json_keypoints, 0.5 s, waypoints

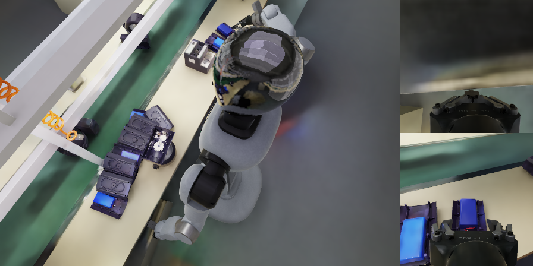R 290 -862 873, 68 -25 -68, -34 -94 0, 70. L 185 530 360, 25 23 -94, 4 -97 -23, 0. Camera -23 288 1911, 16 -32 -93, -89 -45 0
{"right": {"points": [208.2, -831.8, 955.2, 305.8, -819.7, 872.9, 274.7, -904.5, 873.1]}, "left": {"points": [155.7, 502.3, 472.9, 185.5, 519.8, 357.5, 184.8, 539.3, 362.0]}}

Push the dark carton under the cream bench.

{"right": {"points": [208.6, -831.9, 955.6, 306.2, -819.4, 873.2, 274.9, -905.1, 873.6]}, "left": {"points": [191.8, 503.8, 476.7, 224.1, 523.4, 362.4, 223.3, 542.8, 367.2]}}
